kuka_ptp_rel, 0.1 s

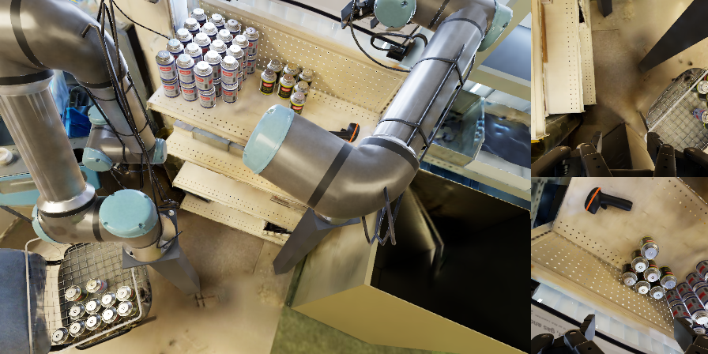R joints 44 -127 111 -96 -69 -41, 378 -372 425, 49 0 -87, 2 100 1, 88. L joints 80 -64 150 -176 -90 -64, 334 380 -102, 0 0 -100, -81 59 0, 57. Camera -298 107 876, 45 -20 -87, -22 -97 11

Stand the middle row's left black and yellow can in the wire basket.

L: PTP_REL {A1 -1.51, A2 -1.65, A3 -0.23, A4 1.91, A5 0.01, A6 -1.38}
L: GRIP(57.2)
